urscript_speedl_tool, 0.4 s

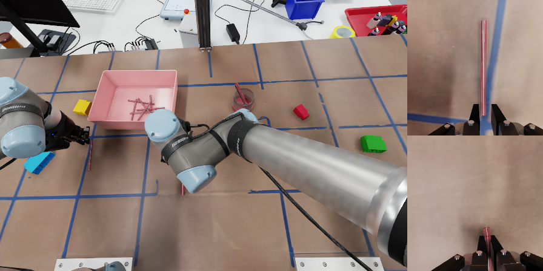R -113 683 196, 0 100 0, 100 0 3, 7. L -499 659 284, 0 100 0, -99 0 -15, 15. Camera 704, -5 91 41, 100 5 0

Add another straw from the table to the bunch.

speedl(in_tool([0.001, 0.000, 0.004, 0.00, 0.00, 0.02]), a=5) # right
rq_move(192) # right
speedl(in_tool([0.000, 0.001, -0.001, 0.00, 0.00, 0.00]), a=5) # left
rq_move(210) # left
